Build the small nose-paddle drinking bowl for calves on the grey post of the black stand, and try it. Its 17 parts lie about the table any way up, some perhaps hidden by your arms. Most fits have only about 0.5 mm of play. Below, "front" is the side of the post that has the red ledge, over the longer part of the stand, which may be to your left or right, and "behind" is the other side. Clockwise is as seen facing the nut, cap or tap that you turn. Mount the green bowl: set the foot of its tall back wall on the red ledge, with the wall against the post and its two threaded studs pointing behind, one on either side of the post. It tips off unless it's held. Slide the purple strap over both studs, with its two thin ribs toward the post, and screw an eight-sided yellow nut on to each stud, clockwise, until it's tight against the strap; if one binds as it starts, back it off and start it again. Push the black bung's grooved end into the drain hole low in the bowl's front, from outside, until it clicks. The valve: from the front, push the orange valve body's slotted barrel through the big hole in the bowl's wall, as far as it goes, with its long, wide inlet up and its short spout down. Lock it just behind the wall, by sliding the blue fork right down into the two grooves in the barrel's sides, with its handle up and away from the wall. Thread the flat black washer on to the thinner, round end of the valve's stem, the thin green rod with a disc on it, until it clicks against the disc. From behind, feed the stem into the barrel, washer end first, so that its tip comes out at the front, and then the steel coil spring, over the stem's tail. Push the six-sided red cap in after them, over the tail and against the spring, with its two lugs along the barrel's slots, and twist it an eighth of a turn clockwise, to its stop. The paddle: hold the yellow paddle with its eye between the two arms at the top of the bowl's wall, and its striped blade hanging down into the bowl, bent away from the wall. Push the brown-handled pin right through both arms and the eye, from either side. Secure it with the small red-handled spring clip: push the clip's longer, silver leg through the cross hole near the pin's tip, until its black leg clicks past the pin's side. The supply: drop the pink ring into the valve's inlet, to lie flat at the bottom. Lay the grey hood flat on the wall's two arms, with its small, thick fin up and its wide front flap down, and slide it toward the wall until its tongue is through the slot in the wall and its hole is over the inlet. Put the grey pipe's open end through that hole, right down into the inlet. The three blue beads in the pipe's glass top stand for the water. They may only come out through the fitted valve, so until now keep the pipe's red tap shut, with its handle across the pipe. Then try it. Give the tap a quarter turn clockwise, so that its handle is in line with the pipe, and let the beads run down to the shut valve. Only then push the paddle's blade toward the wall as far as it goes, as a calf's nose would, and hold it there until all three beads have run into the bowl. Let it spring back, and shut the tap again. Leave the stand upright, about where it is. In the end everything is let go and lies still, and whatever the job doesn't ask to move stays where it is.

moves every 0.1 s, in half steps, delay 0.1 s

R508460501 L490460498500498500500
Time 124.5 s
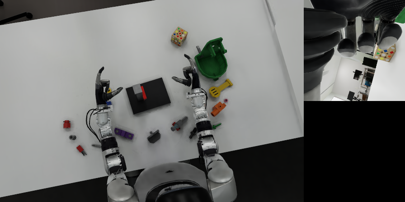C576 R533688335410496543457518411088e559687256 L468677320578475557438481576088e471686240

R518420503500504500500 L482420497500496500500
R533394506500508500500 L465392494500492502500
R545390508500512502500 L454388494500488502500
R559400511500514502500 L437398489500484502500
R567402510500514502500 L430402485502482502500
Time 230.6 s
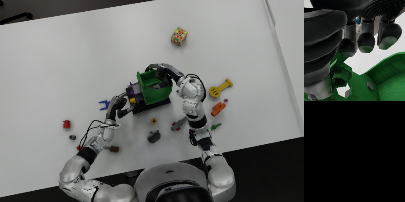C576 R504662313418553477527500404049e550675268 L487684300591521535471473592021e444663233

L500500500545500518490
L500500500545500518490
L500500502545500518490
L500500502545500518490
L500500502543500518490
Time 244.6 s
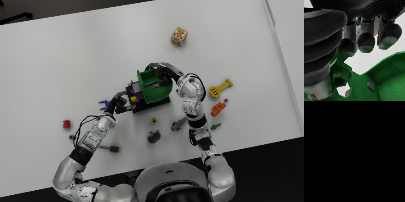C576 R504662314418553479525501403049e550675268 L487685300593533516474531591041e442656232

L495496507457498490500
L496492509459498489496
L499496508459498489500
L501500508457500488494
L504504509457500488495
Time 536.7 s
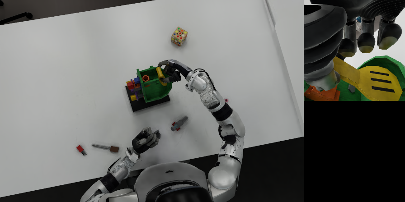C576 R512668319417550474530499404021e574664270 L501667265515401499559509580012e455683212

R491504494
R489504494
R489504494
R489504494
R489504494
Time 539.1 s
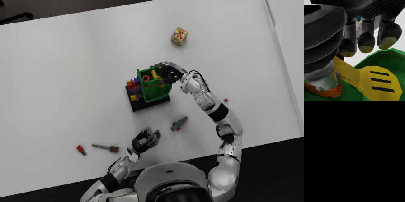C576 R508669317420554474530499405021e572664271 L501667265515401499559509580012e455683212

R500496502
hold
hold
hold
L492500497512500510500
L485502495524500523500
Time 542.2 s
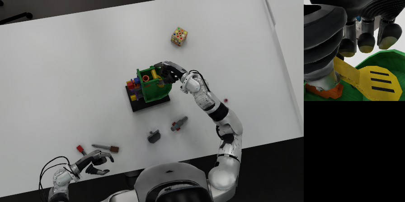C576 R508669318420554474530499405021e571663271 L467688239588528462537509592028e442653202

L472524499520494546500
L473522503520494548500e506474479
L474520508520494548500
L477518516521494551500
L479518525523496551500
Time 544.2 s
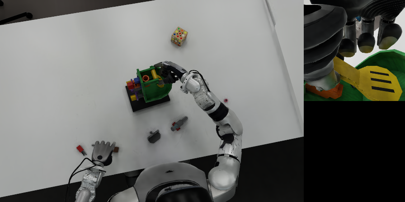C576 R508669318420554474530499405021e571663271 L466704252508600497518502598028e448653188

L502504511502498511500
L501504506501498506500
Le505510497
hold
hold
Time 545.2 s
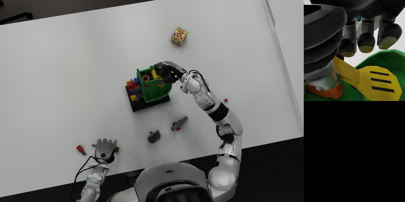C576 R508669318420554474530499405021e571663271 L466705254502600499518501598028e448657189

hold
L498518500
L498536500
L500542498
L503538496
L505530497
L505526497
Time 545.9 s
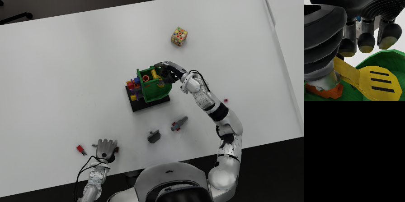C576 R508669318420554474530499405021e571663271 L466711254502600498517501599028e449660190

L505518497500500500494
L504512499500500500494
L504506501
L502506498
L503506496
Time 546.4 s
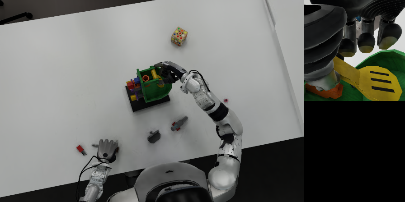C576 R508669318420554474530499405021e571663271 L466714255501600499517501599027e449662190

L503504496
L503504496
L503504496
L503504496
L503504496
L503504496
L503504496
L503504496498500498483
L503504496498500500483
L502502498498500500491
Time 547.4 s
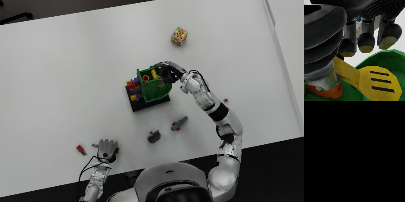C576 R508669318420554474530499405021e571663271 L466714254501600499517501599021e449662190

L502502498498500500491
L502502498500500500491
L502486498
L502470498
L502442502
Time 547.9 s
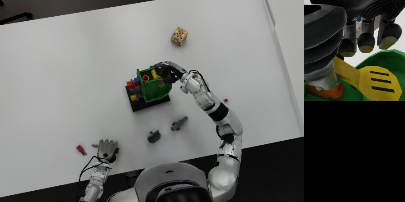C576 R508669318420554474530499405021e571663271 L466713254501600498517502598021e449661190

L503422507
L503442507
L504466509e503494494
L501486508e503506496
L501494504
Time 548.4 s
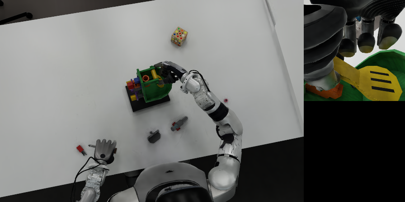C576 R508669318420554474530499405021e571663271 L466704254501600498517502599021e448655188

L501496504
L502496502
hold
hold
hold
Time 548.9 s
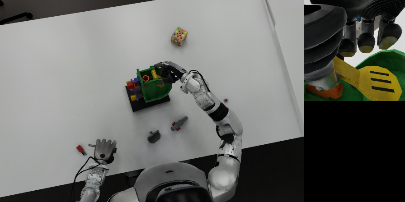C576 R508669318420554474530499405021e571663271 L466703254501600499517501599021e449656188

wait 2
L519486509510508490490
L538472517520518481490
L549462523527524474490
L551460523527524474490
L551462523527522474490
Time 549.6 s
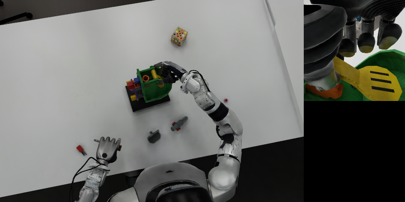C576 R508669318420554474530499405021e571663271 L472698257512599510527487595021e449656188

L551462523529522475490
L551462523529524473490
L551464521527524472490e499534514
L553464522525524472490e500538520
L553464520525524472490
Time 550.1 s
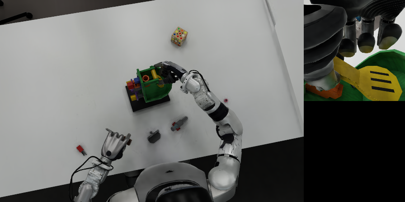C576 R508669318420554474530499405021e571663271 L483689263533590528538460584021e448660191

L554466518525526474490
L554466518525524472490
L553466520525524472490
L553468520523524474490
L551470519525526476490
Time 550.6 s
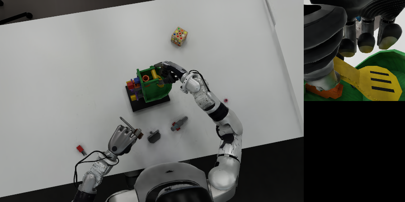C576 R508669318420554474530499405021e571663271 L495679268556573539541435564021e448669199

L551468519525526476490
L551470519525526474490
L553468520525524474490
L553470520525524476490
L553468520524526478490
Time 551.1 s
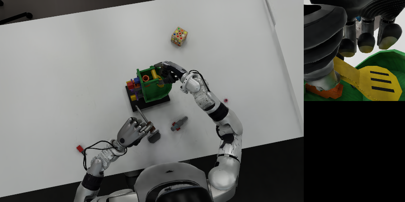C576 R508669318420554474530499405021e571663271 L506671274575552540536416541021e451678212

L551470519526526478490
L551468521527526476490
L550470525525524476490
L548470527524524478490
L530484524515516486490
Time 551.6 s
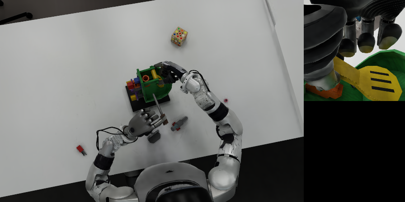C576 R508669318420554474530499405021e571663271 L517662279590528534524404516021e457684227

L511496518507508495490
L499502514
L499496514
L499494514
L503494509
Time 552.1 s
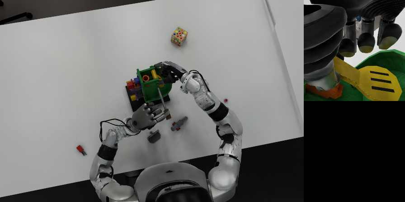C576 R508669318420554474530499405021e571663271 L519661283592523531521403511021e460683234

L504494503
L504492501
L504492499
L504492499
L504492499
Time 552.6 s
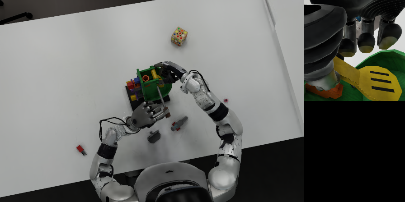C576 R508669318420554474530499405021e571663271 L518662284592523531521403511021e460683235

L504494499
L502496500
hold
hold
hold
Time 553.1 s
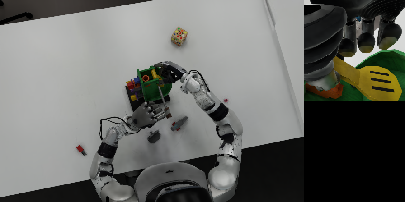C576 R508669318420554474530499405021e571663271 L519661283593523530521403509021e460682236

hold
L500498502
L497498504502500498490
L497500506
L497502508
L497502508
L499502506502498500490
L499502506
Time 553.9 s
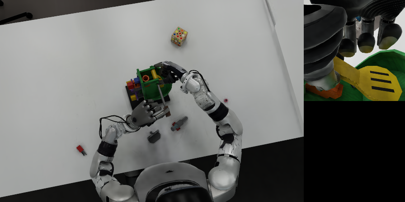C576 R508669318420554474530499405021e571663271 L518660285593521530519402509021e460682237

L499502508
L496504509
L497504508
L497504508
L497502508
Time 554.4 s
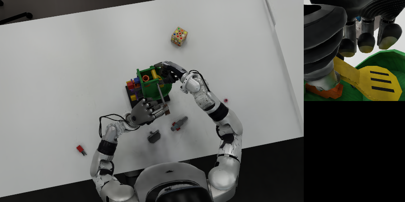C576 R508669318420554474530499405021e571663271 L518660286593520530518402508021e460682238

L499502508
L499502508
L499500506
hold
hold
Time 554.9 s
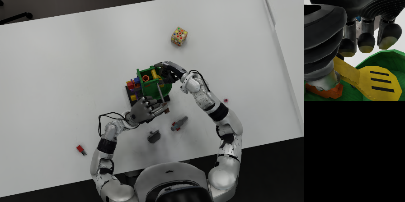C576 R508669318420554474530499405021e571663271 L517660287593520530519402508021e460681239

hold
L499502504501500504490
L499502508
L498502510501498506490
L498502510501498506490
L496502509501498508490
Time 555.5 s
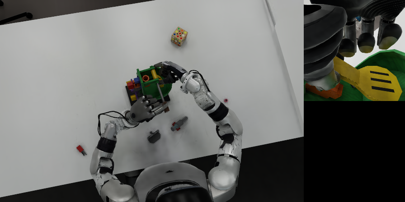C576 R508669318420554474530499405021e571663271 L517661289593522530521402508021e460680240

L496502511501498508490
L496500509499500508490
L496500509499500508490
L494498509497500508490
L494498509497498508490
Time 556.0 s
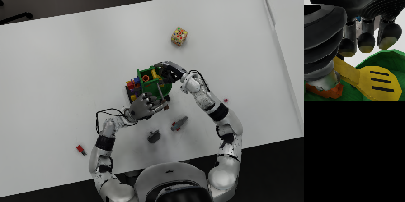C576 R508669318420554474530499405021e571663271 L517661291591527531526404508021e460678242

L494498511497498508490
L494498513497498508490
L496498511
L495498507
L495498503
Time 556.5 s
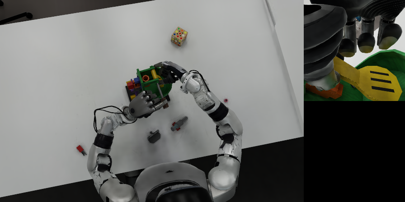C576 R508669318420554474530499405021e571663271 L517661292590532530531405510021e459677243

L497498504
L497500504
L497500504
L497500504
L497500504
L498500502
L498498502
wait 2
L497500504499500506490
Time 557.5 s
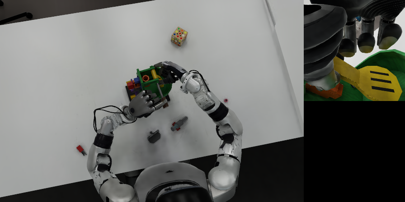C576 R508669318420554474530499405021e571663271 L516661292590533530531405511021e459676243

L497500504498500512490
L497500504495500515490
L500500502493500515490
L499498504493500517490
L499498504493500517490
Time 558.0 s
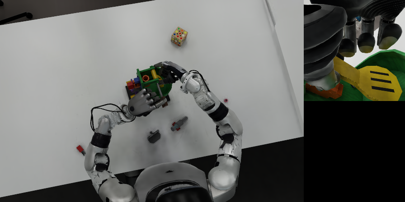C576 R508669318420554474530499405021e571663271 L516661293586542529540409513021e457674244

L499500504495500517490
L500500502495500515490
L500500502495500515490
L500500502493500515490
L499500504493500517490
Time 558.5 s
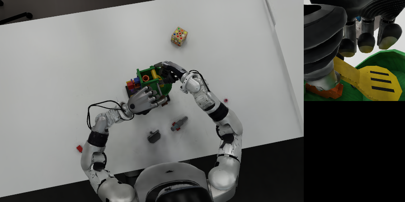C576 R508669318420554474530499405021e571663271 L516661294580554528551416517021e455671245

L499500504493500517490
L499500504493500517490
L499500504493502517490
L499500504495502517490
L500500502495502515490
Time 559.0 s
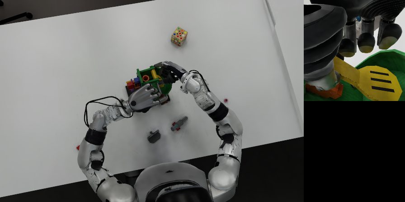C576 R508669318420554474530499405021e571663271 L515661295571566525562424521021e454667247

L500500500495502515490
L500500502493500517490
L499500504493500517490
L499500504493500517490
L499500504493500515490
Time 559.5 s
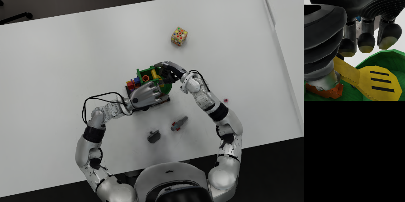C576 R508669318420554474530499405021e571663271 L515661296562575522571434524021e454662249

L499500504493502517490
L499500506495502517490
L497500504495502517490
L497500504495500515490
L499500506493500515490
